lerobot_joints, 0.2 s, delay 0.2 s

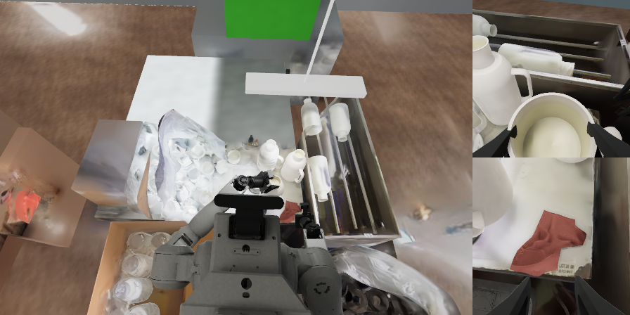R joints 41 -17 -9 122 -11 -45 9, 319 -323 171, 60 8 -80, 12 -99 0, 39. L joints 9 16 -39 -105 4 31 39, 453 -172 326, 21 -90 -39, -97 -24 2, 55. Camera -47 21 1521, 47 2 -88, 3 -100 0
{"right_j1.pos": 40.6, "right_j2.pos": -16.8, "right_j3.pos": -9.4, "right_j4.pos": 122.4, "right_j5.pos": -11.4, "right_j6.pos": -45.2, "right_j7.pos": 9.3, "right_grip.pos": 43, "left_j1.pos": 8.6, "left_j2.pos": 16.1, "left_j3.pos": -39.0, "left_j4.pos": -105.5, "left_j5.pos": 4.4, "left_j6.pos": 30.7, "left_j7.pos": 38.6, "left_grip.pos": 61}

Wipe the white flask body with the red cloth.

{"right_j1.pos": 36.8, "right_j2.pos": -15.3, "right_j3.pos": -7.1, "right_j4.pos": 120.2, "right_j5.pos": -12.0, "right_j6.pos": -48.5, "right_j7.pos": 5.0, "right_grip.pos": 45, "left_j1.pos": 7.5, "left_j2.pos": 23.2, "left_j3.pos": -37.3, "left_j4.pos": -110.9, "left_j5.pos": 8.2, "left_j6.pos": 26.8, "left_j7.pos": 46.8, "left_grip.pos": 16}
